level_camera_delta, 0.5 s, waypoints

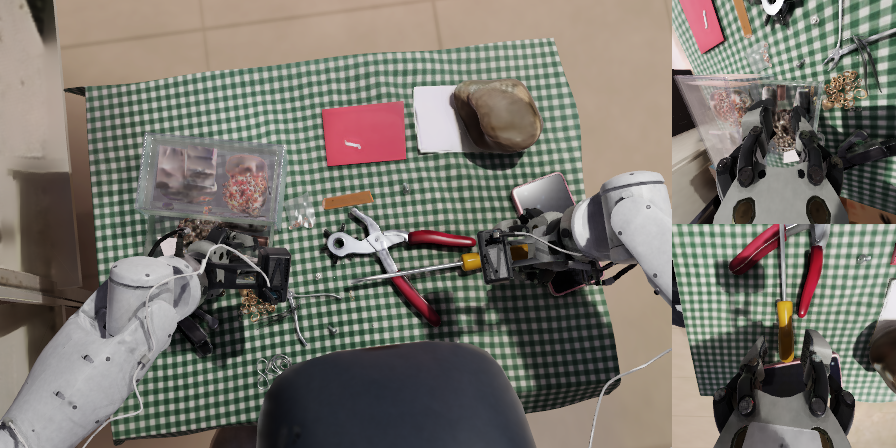R 242 1243 150, -49 87 -7, -14 0 99, 49. L -137 1245 155, 39 85 36, -9 43 -90, 23. Camera 1301, 0 99 15, 100 0 0

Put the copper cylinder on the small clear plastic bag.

R499500499500500500501 L514536516500499501499
